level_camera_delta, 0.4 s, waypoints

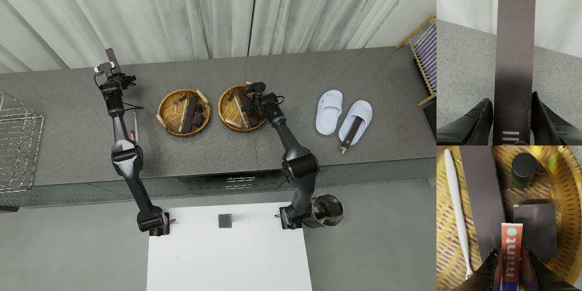R 136 944 504, -7 92 38, 99 3 13, 14. L -474 887 637, -25 65 72, 94 -1 34, 27. Camera 1017, -3 94 33, 100 3 0

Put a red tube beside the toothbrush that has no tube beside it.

R435483525509487502493 L500500500500500500498
